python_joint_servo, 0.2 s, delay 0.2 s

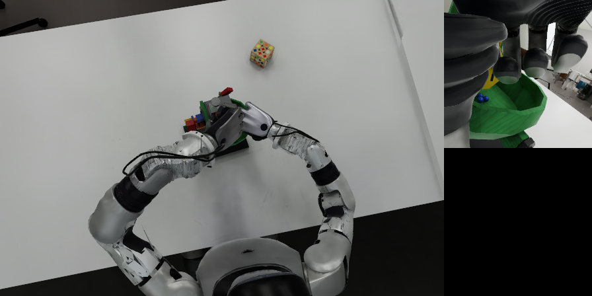R joints -36 -40 24 5 -57 -31 21, 372 -58 123, 37 13 -92, -51 -80 -32, 84, tips -17 -52 136, -18 -154 127, 2 -77 89, 16 -82 84, 33 -86 75. L joints -91 52 -56 0 41 -38 -28, 346 9 276, 71 17 -69, 14 -99 -10, 6, tips -2 85 129, -5 105 128, 3 80 84, 18 83 80, 32 84 73. Camera 136 38 864, 24 -4 -97, -17 -99 0
right.servo_j([-0.623, -0.705, 0.411, 0.086, -0.994, -0.540, 0.368])
right.gripper.move(0.084)
right.move_thumb(-0.017, -0.052, 0.136)
right.move_index(-0.018, -0.154, 0.127)
right.move_middle(0.002, -0.077, 0.089)
right.move_ring(0.016, -0.082, 0.084)
right.move_little(0.033, -0.086, 0.075)
left.servo_j([-1.594, 0.910, -0.973, 0.007, 0.723, -0.667, -0.493])
left.gripper.move(0.006)
left.move_thumb(-0.002, 0.085, 0.129)
left.move_index(-0.005, 0.105, 0.128)
left.move_middle(0.003, 0.080, 0.084)
left.move_ring(0.018, 0.083, 0.080)
left.move_little(0.032, 0.084, 0.073)

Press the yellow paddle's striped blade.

right.servo_j([-0.627, -0.780, 0.391, 0.158, -0.965, -0.643, 0.283])
right.gripper.move(0.088)
left.gripper.move(0.000)
left.move_thumb(-0.003, 0.085, 0.129)
